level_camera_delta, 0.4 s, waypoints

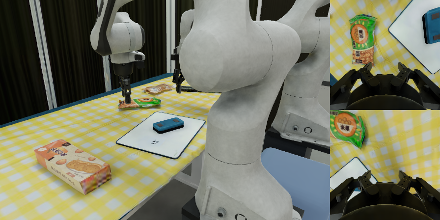R 101 327 1025, -2 99 -14, 86 9 50, 85. L -160 338 958, 4 100 3, 29 1 -96, 85. Camera 412, 0 38 93, 100 0 0

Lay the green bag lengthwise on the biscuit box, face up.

R574500582506467501500 L527503590497513505500
